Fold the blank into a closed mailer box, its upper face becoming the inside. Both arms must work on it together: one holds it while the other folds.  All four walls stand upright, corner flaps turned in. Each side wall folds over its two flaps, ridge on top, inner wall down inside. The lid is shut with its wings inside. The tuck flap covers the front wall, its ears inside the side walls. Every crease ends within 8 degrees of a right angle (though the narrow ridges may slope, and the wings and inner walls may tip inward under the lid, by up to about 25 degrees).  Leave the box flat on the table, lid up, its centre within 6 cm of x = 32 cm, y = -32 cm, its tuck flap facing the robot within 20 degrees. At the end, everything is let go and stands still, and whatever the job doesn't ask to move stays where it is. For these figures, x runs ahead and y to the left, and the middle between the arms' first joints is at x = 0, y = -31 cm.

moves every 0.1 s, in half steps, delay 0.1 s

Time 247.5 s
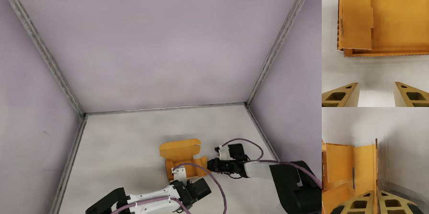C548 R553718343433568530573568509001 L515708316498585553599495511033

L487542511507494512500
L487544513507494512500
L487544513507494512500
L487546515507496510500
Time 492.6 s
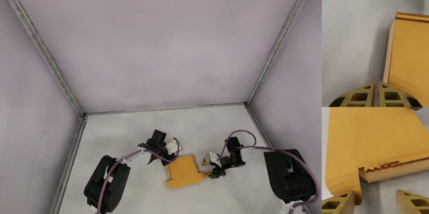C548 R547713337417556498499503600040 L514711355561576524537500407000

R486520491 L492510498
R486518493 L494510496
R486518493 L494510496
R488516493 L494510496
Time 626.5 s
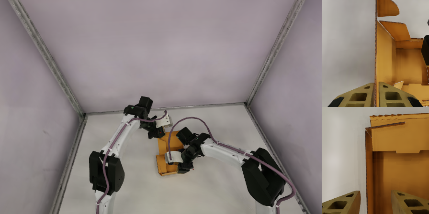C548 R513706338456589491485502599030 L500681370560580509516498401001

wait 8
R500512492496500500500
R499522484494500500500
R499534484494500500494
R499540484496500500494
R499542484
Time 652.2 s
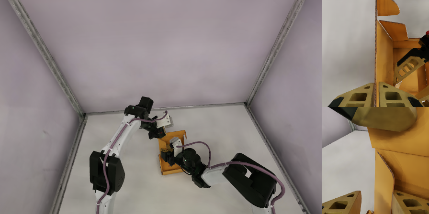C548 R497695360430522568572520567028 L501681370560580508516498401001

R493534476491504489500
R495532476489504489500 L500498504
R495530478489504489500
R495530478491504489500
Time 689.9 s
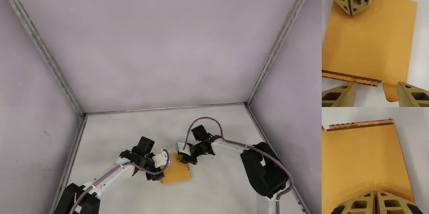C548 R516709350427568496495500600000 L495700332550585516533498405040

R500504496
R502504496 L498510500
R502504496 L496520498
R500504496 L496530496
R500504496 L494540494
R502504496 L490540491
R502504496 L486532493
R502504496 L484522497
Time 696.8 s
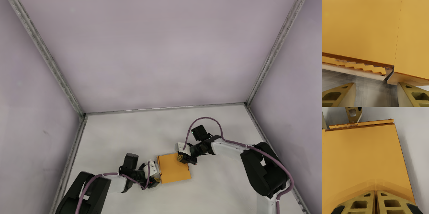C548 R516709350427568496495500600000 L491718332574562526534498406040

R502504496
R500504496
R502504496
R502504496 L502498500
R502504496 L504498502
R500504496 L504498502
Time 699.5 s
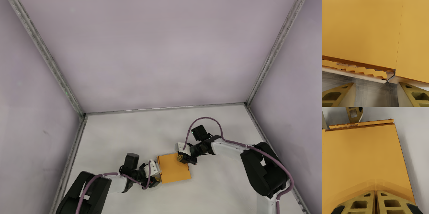C548 R516709350427568496495500600000 L491718333574562526534499406041

R500504496
R502504498
R502504496
R500504496
R500504496 L500500498500500500505
R500504496 L500500498500500500505
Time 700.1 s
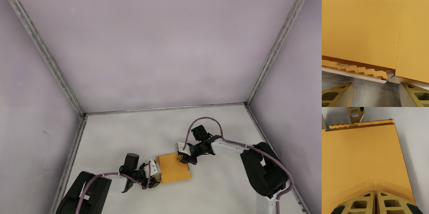C548 R516709350427568496495500600000 L491718333574562526534499406045

R502504496
R502504496
R500504496
R502504496
R502504496
R500504496
R500504496
R502504496
R502504496
R502504496
R500504496
R500504496
R500504496
R502504496
R500504496
R500504496
R502504496
R502504498 L498500498
R500504496 L496500496
R500504496 L494500492
R502504496 L493500486
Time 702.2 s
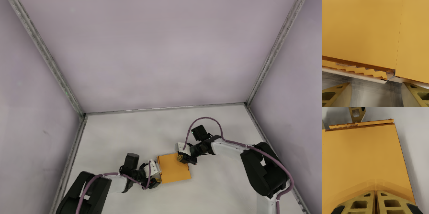C548 R516709350427568496495500600000 L491718333574562526534499406048

R502504496 L493498490
R502504496 L496492496
R500504496 L498486504
R502504496 L498486506
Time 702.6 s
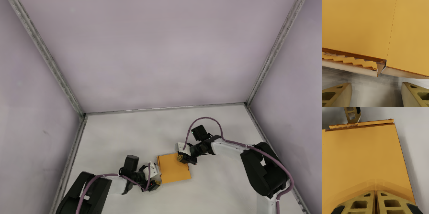C548 R516709350427568496495500600000 L491720330573563525534497406048

R502504496 L498488506
R500504496 L498488504
R500504496 L498490504
R500504496 L498492502
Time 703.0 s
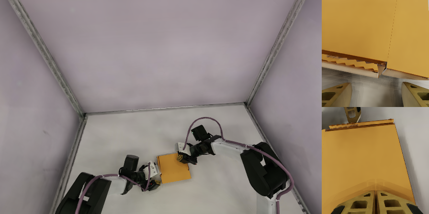C548 R516709350426568496495500600000 L491718331573563525534498406048

R502504496
R502504496
R502504496
R500504496
R500504496
R502504496 L492494498500502500516
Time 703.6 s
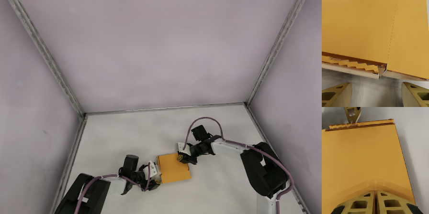C548 R516709350426568496495500600000 L491718331574563526534499406048

R502504496 L484488497500502500516
R500504496 L482480495504504502508
R502504496 L482476491504508502500
R502504496 L491474487508514504500
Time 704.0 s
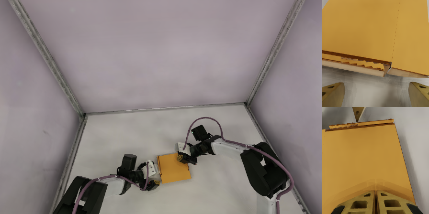C548 R516709350426568496495500600000 L489715332573562529534503406064

R502504496 L495472488510516507500
R502504496 L501468490514518507500
R500504496 L506464496518520507500
R500504496 L518466503520520507500
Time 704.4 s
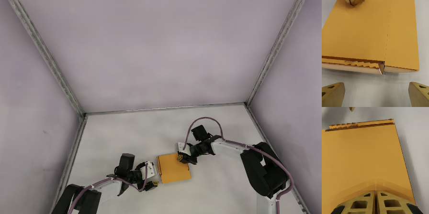C548 R516709350426568496495500600000 L488711330573562529528511405064

R502504496 L528468508522520509500
R502504496 L536472510522520509500
R502504496 L542476510521518511500
R500504496 L539480514518512509500
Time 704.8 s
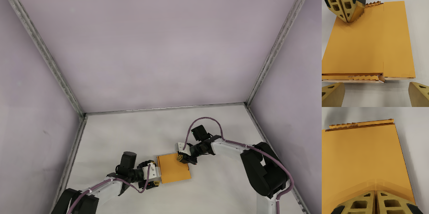C548 R516709350426568496495500600000 L491707330574561528519521404064

R500504496 L533482516514508509500
R500504496 L527484519512504507500
R502504496 L517492521508502504500
R502504496 L509502519506500504500
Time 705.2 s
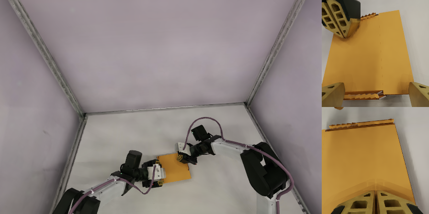C548 R516709350426568496495500600000 L496705330575561527511529405064

R500504496 L505510518
R502504496 L505514520
R502504496 L505520520
R500504496 L505524518
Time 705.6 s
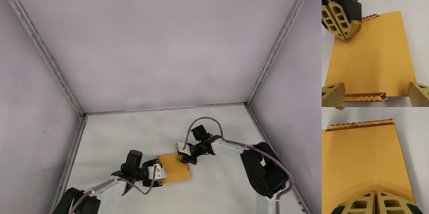C548 R516709350426568496495500600000 L496704331575560528511531405064

R502504496 L503520516
R502504496 L503514514
R502504496 L503512512
R500504496 L501514510
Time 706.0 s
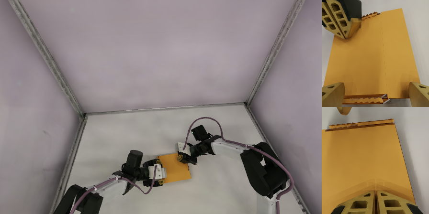C548 R516709350426568496495500600000 L497706332575560528511531406064

R500504496 L501514510
R502504496 L501514510
R502504496 L502512508
R500504496 L504504508
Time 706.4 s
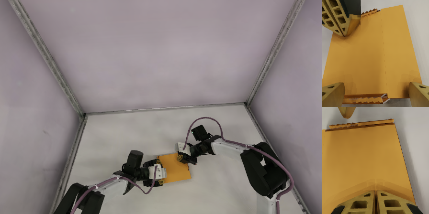C548 R516709350426568496495500600000 L497708332574561528511530405064

R502504496 L504496508
R500504496 L506492506
R502504496 L504494504
R502504496 L504496502
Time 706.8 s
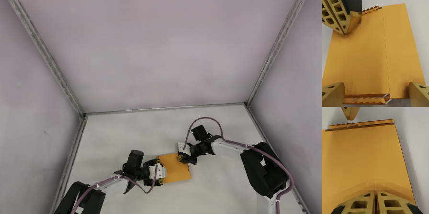C548 R516709350426568496495500600000 L497708333573562529511531406064

R500504496 L500500500
R500504496
R502504496
R502504496
R500504496
R500504496 L500504498
R500504496 L500504498
R502504498 L500504500
R502504498 L500504500
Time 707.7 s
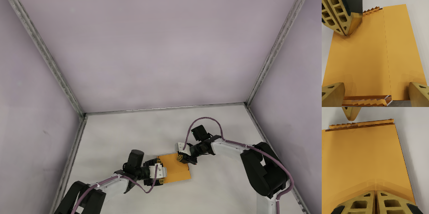C548 R516709350426568496495500600000 L497708333573562529511531406064

R502504498 L500504500
R500504496
R500504496 L500504500
R502504496
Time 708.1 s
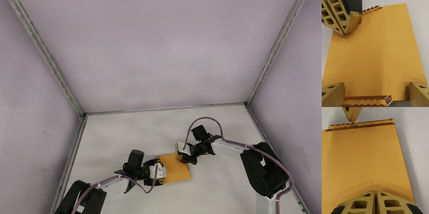C548 R516709350426568496495500600000 L497708333573562529511531406064

R502504496
R502504496
R502504496
R502504496
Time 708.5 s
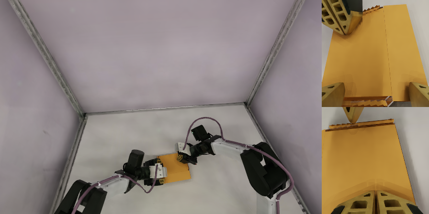C548 R516709350426568496495500600000 L497708334573561529511531406064

R502504496
R500504496 L498502496
R502504496 L498502496
R500504496 L498502496
R502504498 L498502496
R502504496 L498502496
R500504496 L498502496
R500504496 L498502496
R502504496 L498504496
R502504498 L498504496
R500504496 L498504498
R500504496 L498504500
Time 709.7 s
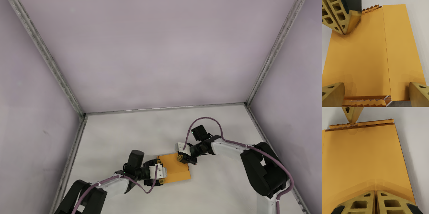C548 R516709350426568496495500600000 L497709333573562529511531406064

R502504496 L498504500
R502504498 L500504500
R502504496 L500506500
R502504496 L500506502
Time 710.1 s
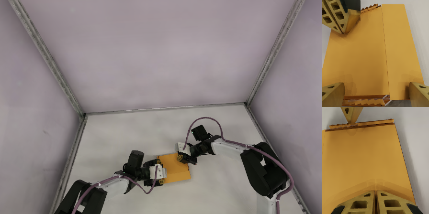C548 R516709349426568496495500600000 L497709333573562529511531406064

R502504496 L500506502
R500504496 L500504500
R502504498
R502504496
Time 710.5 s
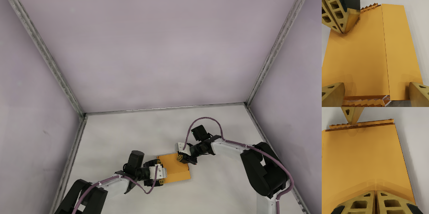C548 R516709349426568496495500600000 L497710333573562529511531406064

R500504496
R502504496
R502504496
R500504496
R502504498
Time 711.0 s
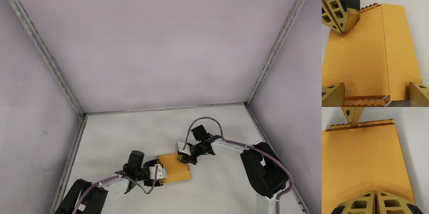C548 R516709349426568496495500600000 L497710333573562529511531406064

R502504496
R502504496
R500504498
R502504496
R502504496 L502504502502498502500
R500504496 L506506502504496504500
R500504496 L506508506506494508507
R502504498 L506508508507492510507
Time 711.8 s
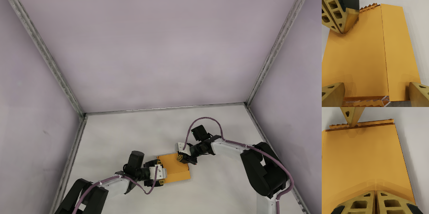C548 R516709349426568496495500600000 L497710333574561529510532406065

R502504498 L503508512509490513507
R500504496 L501508514509488513500
R502504496 L499510516509488513500
R502504498 L499508518509486513500
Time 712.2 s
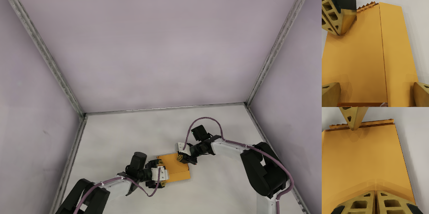C548 R516709349426568496495500600000 L499711333571563532510536407073

R502504496 L497506516507488510500
R500504496 L497504514506490508500
R500504496 L495502512504490506500
R502504496 L495502510502492504500
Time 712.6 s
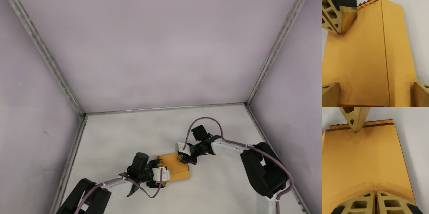C548 R516709349426568496495500600000 L499712334568564535510539409073

R502504498 L497502510502492504500
R502504498 L498502508502492504500
R500504496 L498500508500494502500
R500504496 L498500506
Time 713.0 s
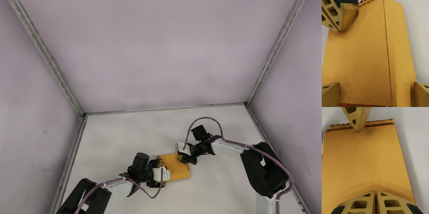C548 R516709349426568496495500600000 L499712335567565537511540409073

R502504496 L498500504
R502504496
R500504496
R500504496
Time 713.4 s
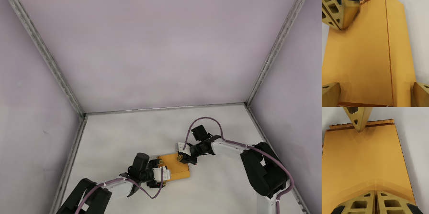C548 R516709349426568496495500600000 L498712335566565537512540409073

R502504496
R502504498
R502504496 L500496502
R500504496 L500496502
R502504496 L500496502
R502504498 L504496504504498502500
R502504498 L506496506506496504500
R500504496 L505498512508494508506
R502504496 L507498512510494509506
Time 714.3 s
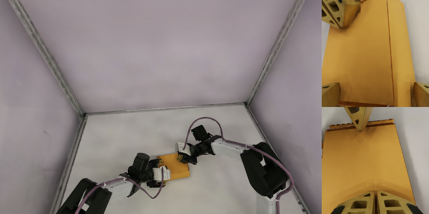C548 R516709349426568496495500600000 L498713335565566538513540409073

R502504496 L507498516510494509505
R500504498 L505496518510494507500
R502504496 L505494516508496504500
R502504498 L505490514508498502500
